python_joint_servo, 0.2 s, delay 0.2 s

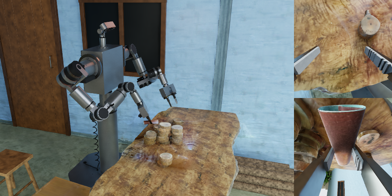R joints 128 -105 30 88 9 -97 41, 401 -111 103, 43 20 -88, -42 91 1, 26. L joints -112 -86 146 -110 -1 96 -40, 475 237 117, 48 -16 -86, -31 -95 0, 78. Camera 946 -1678 880, -32 88 -34, 94 34 0
right.servo_j([2.235, -1.825, 0.526, 1.544, 0.162, -1.687, 0.717])
right.gripper.move(0.026)
left.servo_j([-1.957, -1.509, 2.551, -1.920, -0.019, 1.669, -0.703])
left.gripper.move(0.078)

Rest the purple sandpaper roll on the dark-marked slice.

right.servo_j([2.362, -1.994, 0.340, 1.076, 0.264, -1.378, 0.823])
